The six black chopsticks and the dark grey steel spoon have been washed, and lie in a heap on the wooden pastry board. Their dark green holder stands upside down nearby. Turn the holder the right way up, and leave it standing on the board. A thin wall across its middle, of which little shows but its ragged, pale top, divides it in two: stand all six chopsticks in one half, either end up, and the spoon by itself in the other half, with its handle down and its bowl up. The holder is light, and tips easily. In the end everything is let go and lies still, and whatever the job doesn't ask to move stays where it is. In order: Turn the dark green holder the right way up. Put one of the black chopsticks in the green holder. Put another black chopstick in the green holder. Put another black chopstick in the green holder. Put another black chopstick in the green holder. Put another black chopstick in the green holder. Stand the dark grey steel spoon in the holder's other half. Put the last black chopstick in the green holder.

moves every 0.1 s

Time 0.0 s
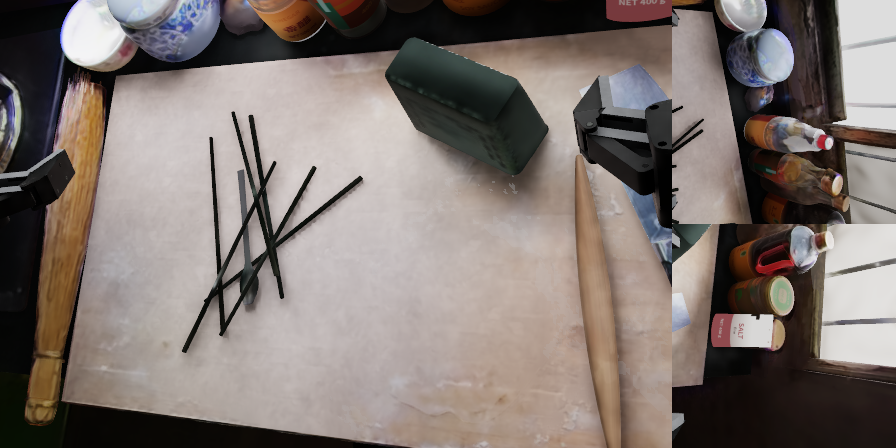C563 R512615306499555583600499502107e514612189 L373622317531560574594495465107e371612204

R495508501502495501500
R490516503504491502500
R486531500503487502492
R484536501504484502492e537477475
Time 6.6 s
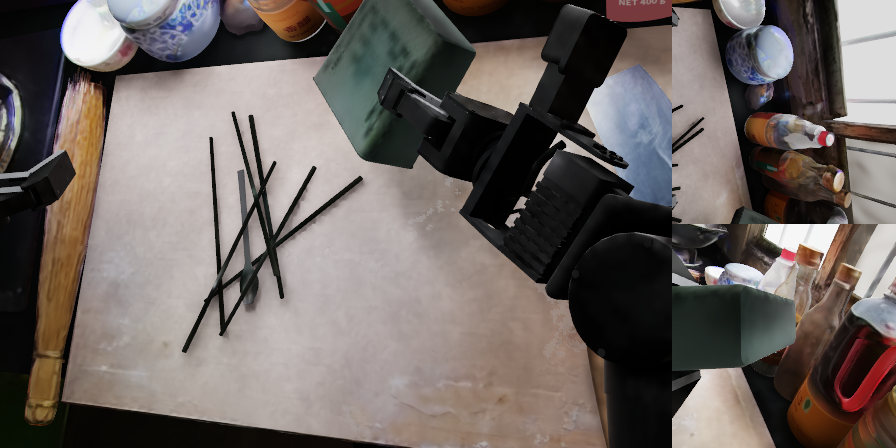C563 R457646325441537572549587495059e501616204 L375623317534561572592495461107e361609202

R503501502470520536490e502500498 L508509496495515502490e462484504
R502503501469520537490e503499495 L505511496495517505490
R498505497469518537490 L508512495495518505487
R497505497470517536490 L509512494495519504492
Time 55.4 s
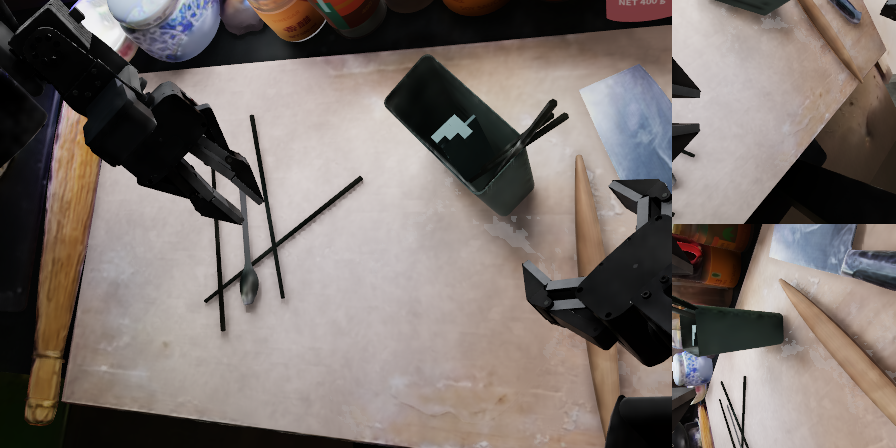C563 R489642287451564559423501436082e517603172 L414644300537582457424500435020e337582264

L467518496510514508500
L469518497511514507500
L470519497511514507500
L471519496511514506500
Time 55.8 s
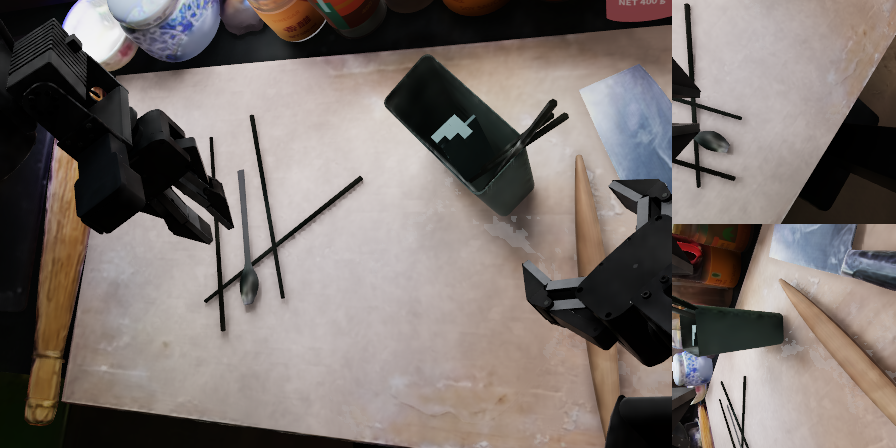C563 R489642287451564559423501436082e517603172 L401652298519592465412500453020e334579263

L472519495511514505500
L471519495511514505500
L472522494512514504500
L476522495511512503500
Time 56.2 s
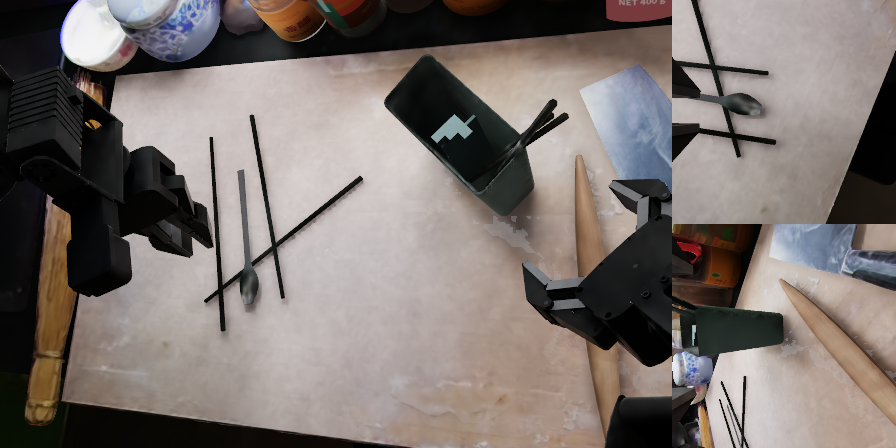C563 R489642287451564559423501436082e517603172 L391660298508597478405501470020e331577260

L484514494506508502500
L493513496503505501500
L497516499503504501500
L498517499503503500500
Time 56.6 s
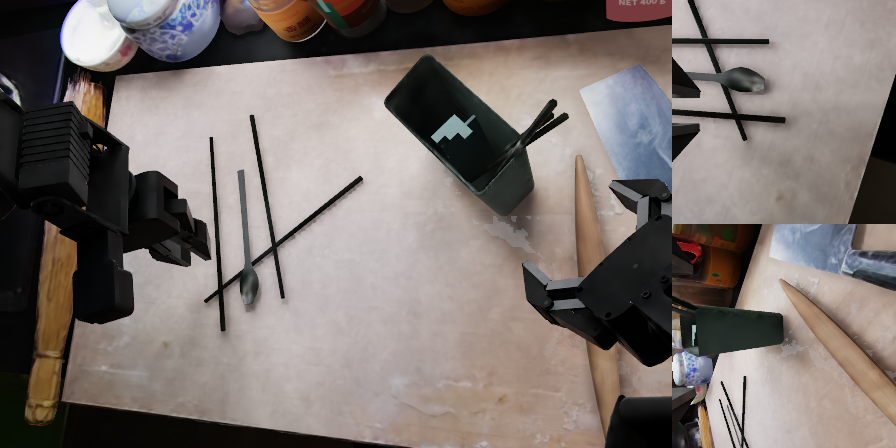C563 R489642287451564559423501436082e517603172 L387667297504599486402501480020e330577258

L499513499502503500500
L498510499
L500508499501502500500
L500507499
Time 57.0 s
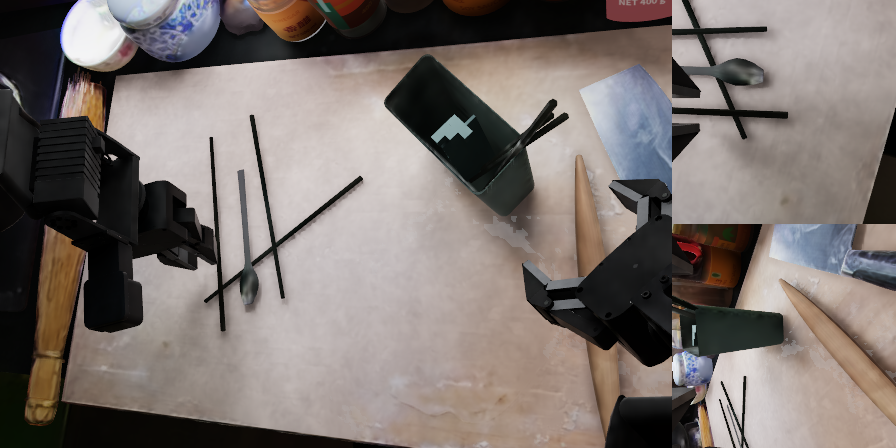C563 R489642287451564559423501436082e517603172 L386671297503599488401500483020e330579258

L500506499501501500500
L500505500
L500505500501501499500
L500505500502501499500
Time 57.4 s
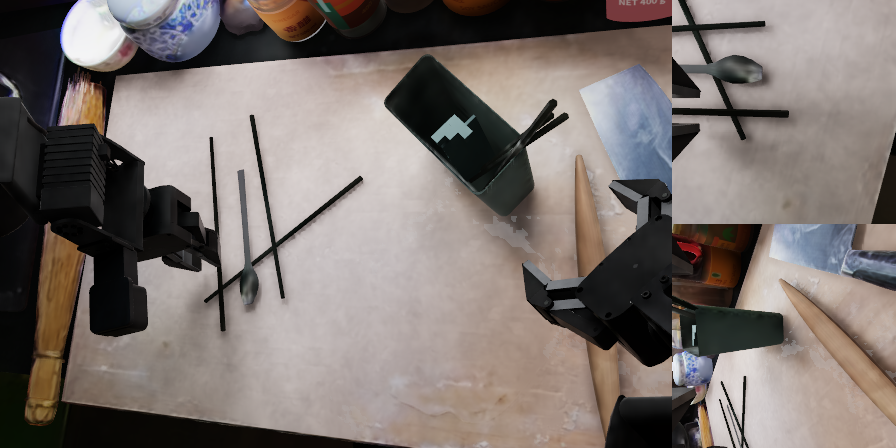C563 R489642287451564559423501436082e517603172 L386673297503599489401501484020e331579258

L500504499
L500502499
hold
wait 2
L499506503500501500500
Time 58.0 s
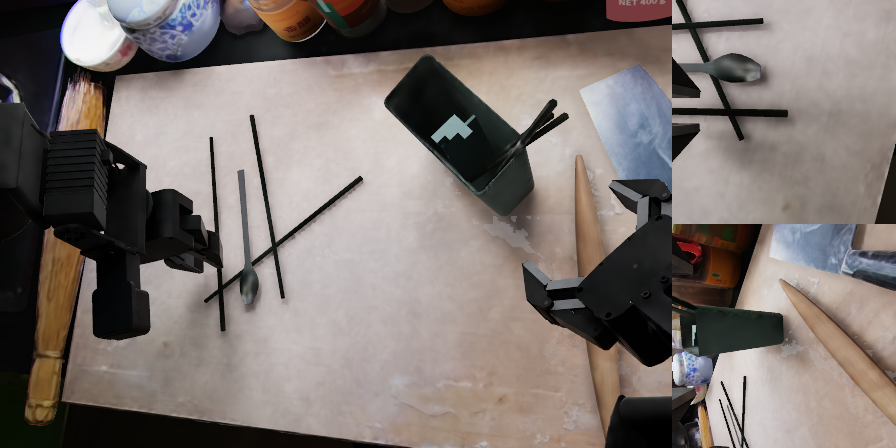C563 R489642287451564559423501436082e517603172 L386674297503599490401501485020e331579257

L498511505
L500511505
L501509503
L502507501
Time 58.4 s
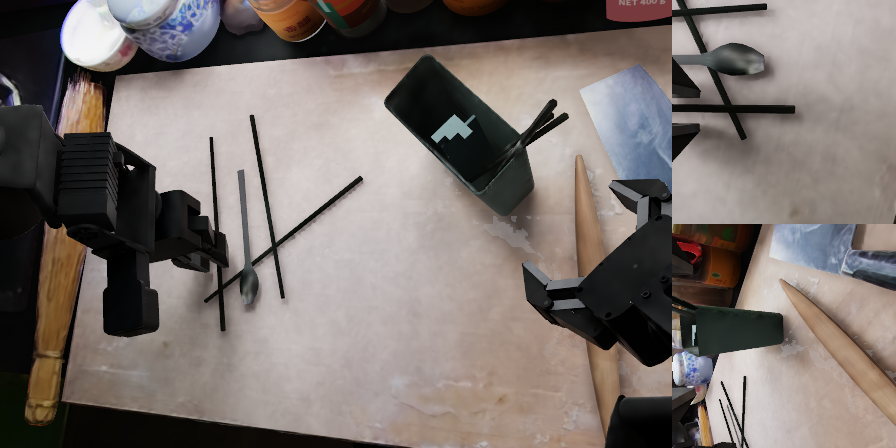C563 R489642287451564559423501436082e517603172 L385679298502599490401501486020e333582259

L501505501
L501503500500501500480
L501502500500501500480
L501492501500500500490
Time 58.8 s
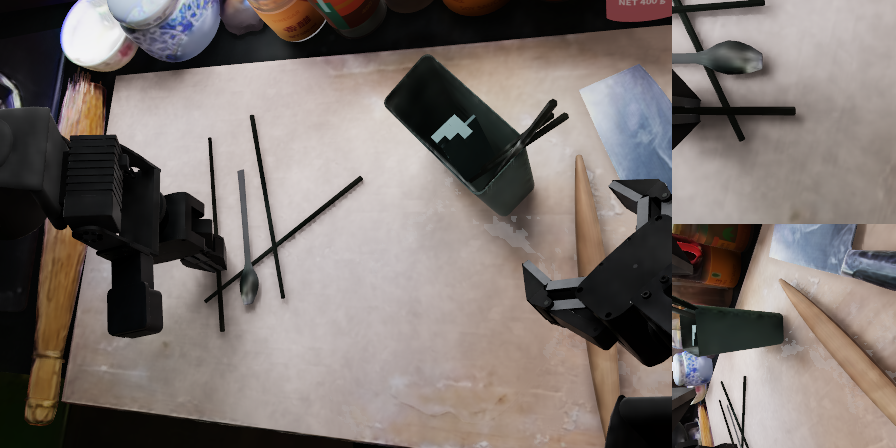C563 R489642287451564559423501436082e517603172 L385680298502599490401501487005e333582259

L501482501500500500495
L505469503498498499495
L508461504496495499495
L517462506493491497495
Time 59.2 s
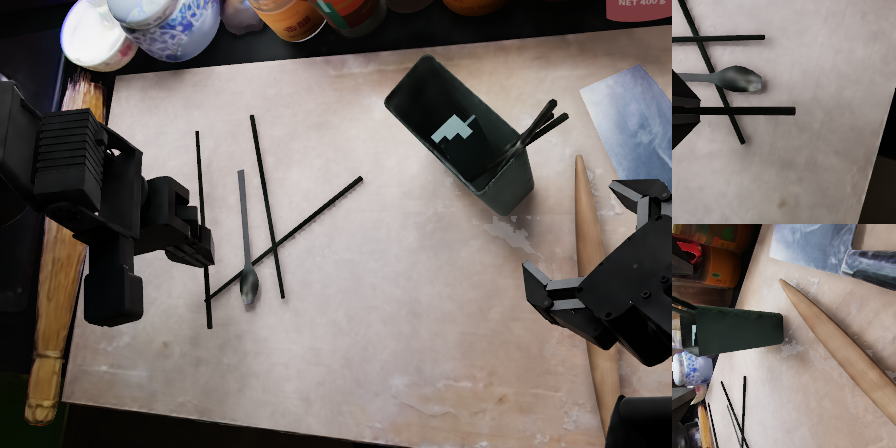C563 R489642287451564559423501436082e517603172 L388668297504598483402501481005e332579259

L525466506489488495495
L529470507488487493495
L529472508489487493495
L528472507489487493496
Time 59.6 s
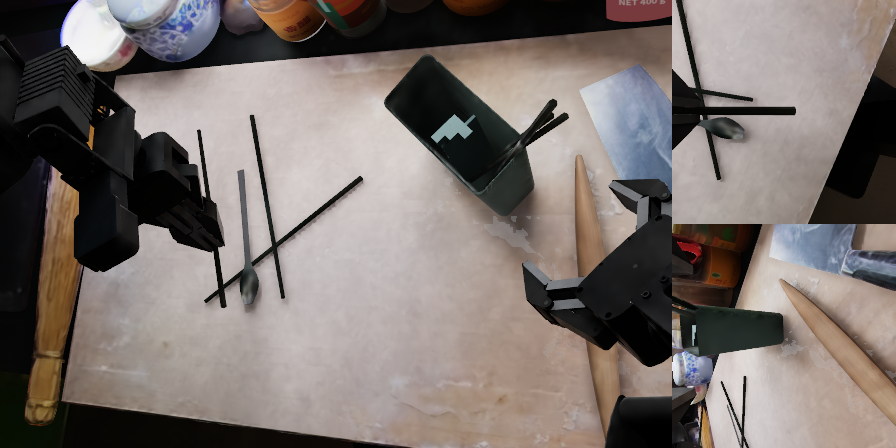C563 R489642287451564559423501436082e517603172 L400656298518593467408504462005e334580263

L529472506489487492495
L528473506489487491495
L528473505490487491496
L528472505490487490495
